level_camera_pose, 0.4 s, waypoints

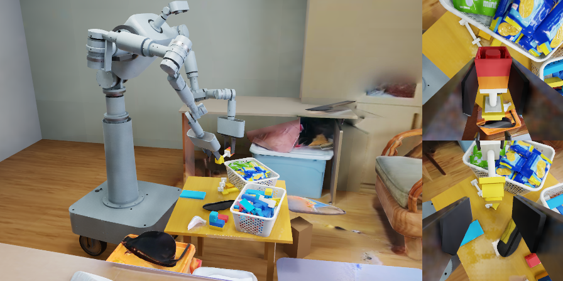R 13 730 1774, 36 81 47, 78 1 -63, 49. L 98 745 1880, -3 100 -6, 79 -1 -62, 31. Camera 983, 0 34 94, 100 0 0
R503682694536581547578501437049 L525686720497600494579499438031

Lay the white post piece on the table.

R519686685556578528546499411049 L510707733497599487594498466021
